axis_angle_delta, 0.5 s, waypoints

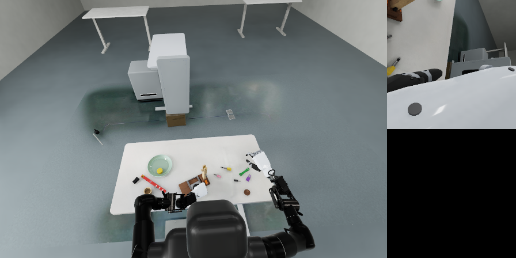R 478 -309 314, 54 73 -43, 51 12 85, 25, tips -26 118 185, -32 167 206, -38 125 157, -59 130 148, -79 136 140. L 380 -7 23, 21 9 -97, 39 -92 0, 28, tips 10 116 196, 12 178 203, 23 127 151, 45 133 146, 66 138 140. Camera -45 34 1238, 65 -2 -76, -5 -100 -2

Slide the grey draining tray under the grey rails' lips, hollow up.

right position: 0.0 0.0 0.0; rotation: 0.10 -0.41 0.91 0.1; gripper: 2.9; thumb: 0.0 0.1 0.0; little: 0.0 0.0 0.0
left position: 1.1 0.4 0.2; rotation: -0.12 -0.77 0.63 0.3; gripper: 3.4; thumb: 0.0 0.0 0.0; index: 0.0 -0.1 0.0
